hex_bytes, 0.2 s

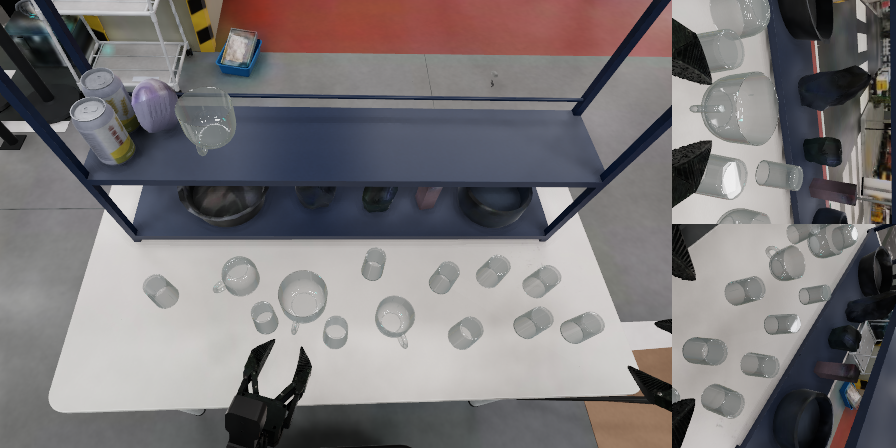R 491 626 149, -54 63 56, 72 -1 70, 95. L -65 755 165, 23 39 89, 97 0 -25, 51. Camera 849, 3 87 49, 100 -3 0

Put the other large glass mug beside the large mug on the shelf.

8008008008008008000007257D295F8638BC7EEB8B
